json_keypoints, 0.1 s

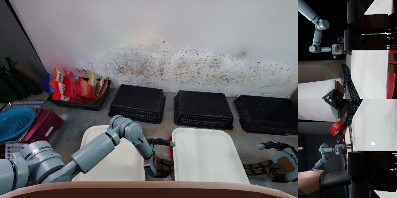R 330 -480 176, 21 96 20, 46 -28 84, 124, tips -76 -57 119, -122 -198 97, -97 -212 92, -14 -81 62, 5 -92 53. L 342 -113 170, 10 -97 21, -41 -23 -88, 119, tips -78 59 117, -108 193 102, -83 205 98, -12 82 60, 8 91 51. Base. Camera 59 -1 806, 71 0 -70, 0 -100 0
{"right": {"points": [305.1, -594.9, 151.9, 297.1, -459.9, 115.3, 363.9, -500.2, 236.8], "thumb": [-76.0, -56.6, 118.9], "index": [-121.5, -198.2, 97.3], "middle": [-97.3, -212.2, 91.5], "ring": [-14.1, -81.5, 61.7], "little": [5.5, -91.9, 52.8]}, "left": {"points": [329.8, 4.1, 144.9, 312.8, -128.8, 109.0, 370.3, -96.4, 231.6], "thumb": [-78.3, 58.8, 116.9], "index": [-108.3, 193.0, 101.6], "middle": [-83.4, 205.3, 97.6], "ring": [-12.0, 81.9, 60.2], "little": [8.3, 91.1, 51.1]}, "base": [0.0, 0.0, 0.000]}

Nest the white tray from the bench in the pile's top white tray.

{"right": {"points": [321.5, -595.4, 152.5, 307.7, -462.1, 118.7, 373.3, -496.6, 234.1], "middle": [-97.6, -212.6, 91.1]}, "left": {"points": [314.2, 4.0, 143.8, 304.9, -129.4, 108.8, 358.9, -94.4, 230.1], "thumb": [-78.2, 58.9, 116.9], "index": [-108.2, 192.9, 101.7], "middle": [-83.3, 205.1, 97.8], "ring": [-12.0, 81.9, 60.1]}}
